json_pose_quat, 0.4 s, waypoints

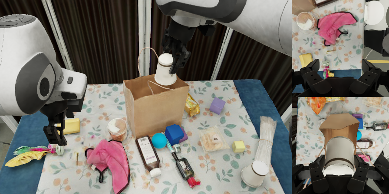R 543 -44 339, -8 22 -97, -94 -33 0, 59. L 325 253 290, -3 0 -100, -100 -1 3, 85. Camera -9 29 818, 65 0 -76, 0 -100 0
{"right": {"position": [0.543, -0.044, 0.339], "rotation": [0.069, -0.810, 0.574, 0.099], "gripper": 0.059}, "left": {"position": [0.325, 0.253, 0.290], "rotation": [0.012, 0.710, -0.704, -0.010], "gripper": 0.085}}

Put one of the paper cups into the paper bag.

{"right": {"position": [0.547, -0.051, 0.300], "rotation": [0.069, -0.811, 0.572, 0.100]}}
